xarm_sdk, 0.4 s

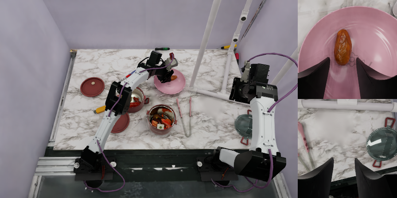R 258 -369 222, 54 -14 -83, -25 -97 1, 39. L 519 -93 32, 26 -77 -58, -94 -33 0, 47. Camera -169 51 972, 49 -2 -87, -1 -100 1
right.set_servo_cartesian([258.1, -369.4, 221.9, 179.6, -33.7, -14.0])
right.set_gripper_position(388)
left.set_servo_cartesian([519.0, -92.5, 31.8, 179.5, -54.7, -70.5])
left.set_gripper_position(465)

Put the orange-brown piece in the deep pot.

right.set_servo_cartesian([258.8, -369.6, 222.3, 179.6, -33.9, -14.0])
right.set_gripper_position(376)
left.set_servo_cartesian([524.9, -105.5, 22.9, 180.4, -56.4, -71.7])
left.set_gripper_position(466)
